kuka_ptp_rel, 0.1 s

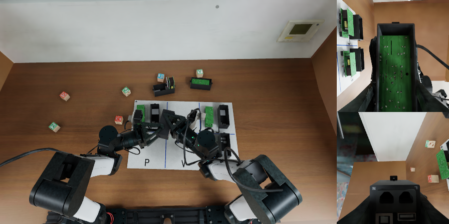R joints 30 90 22 68 -14 89, 330 -10 186, 71 70 -1, 0 -1 -100, 40. L joints -17 96 23 73 57 -89, 285 15 185, 27 -96 1, 0 1 100, 40. Camera -6 -3 899, 45 -2 -89, -3 -100 0

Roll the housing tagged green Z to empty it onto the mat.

R: PTP_REL {A1 -0.01, A2 0.16, A3 -0.07, A4 0.31, A5 -0.02, A6 0.09}
R: GRIP(26.5)
L: GRIP(79.0)
